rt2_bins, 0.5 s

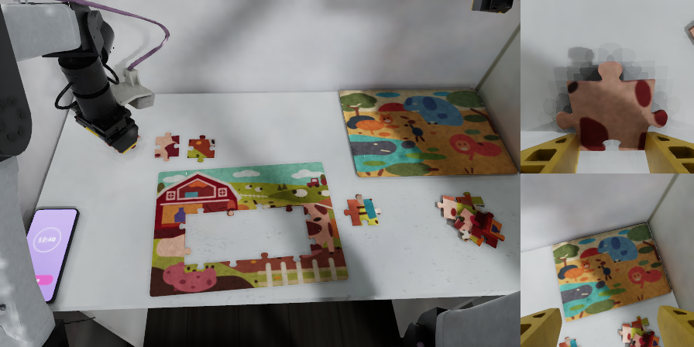R 353 -337 333, 61 -18 -77, -24 -97 4, 63. L 415 237 23, -3 2 -100, -62 -78 1, 43. Camera -37 -8 571, 56 -4 -83, -5 -100 2

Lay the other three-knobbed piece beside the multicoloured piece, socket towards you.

0 128 128 128 128 128 128 87 107 91 156 128 128 144 150
